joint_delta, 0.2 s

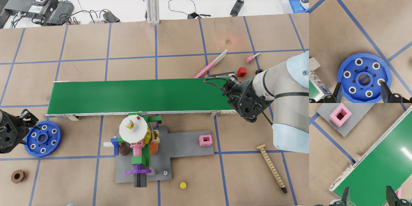R joints 80 -99 129 -134 -78 -146, 461 -264 180, 25 16 -95, 65 70 29, 56. L joints -57 -78 -134 -57 87 -197, 372 442 141, 4 -3 -100, -78 62 -5, 61. Camera 179 -22 807, 41 3 -91, -2 -100 -5

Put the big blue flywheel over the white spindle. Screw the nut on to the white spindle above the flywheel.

R450640395511457543501 L506410520560527482499
